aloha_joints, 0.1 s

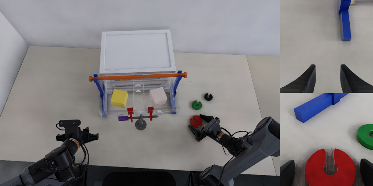R joints -49 128 -25 -83 -64 -8, 277 -291 10, 63 62 -47, 70 -71 -1, 84. L joints -55 44 -21 36 55 -72, 174 249 157, 60 3 -80, 7 -100 2, 31. Camera 10 -6 937, 41 2 -91, 5 -100 0
[-0.957, 0.760, -0.367, 0.631, 0.954, -1.251, 0.31, -0.864, 2.229, -0.439, -1.455, -1.115, -0.144, 0.85]

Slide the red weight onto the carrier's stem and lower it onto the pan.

[-0.957, 0.760, -0.367, 0.631, 0.954, -1.251, 0.32, -0.852, 2.229, -0.438, -1.429, -1.114, -0.157, 0.85]
